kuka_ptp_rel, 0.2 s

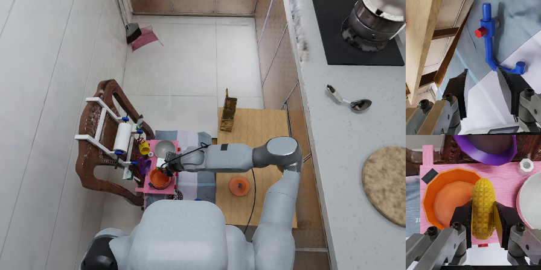R joints 16 72 -84 96 71 -32 1, 376 176 206, 11 51 -85, 99 -7 8, 23. L joints 102 -65 -3 -113 93 -6 19, 219 15 96, 57 -48 -67, -49 45 -74, 30. Camera 28 -34 1420, 41 2 -91, 5 -100 1

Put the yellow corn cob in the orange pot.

R: PTP_REL {A1 -0.83, A2 2.10, A3 -1.62, A4 -1.02, A5 2.19, A6 2.02, A7 0.62}
R: GRIP(0.0)
L: PTP_REL {A1 -0.14, A2 -0.92, A3 0.25, A4 3.19, A5 -1.56, A6 -0.41, A7 -4.22}
L: GRIP(30.3)
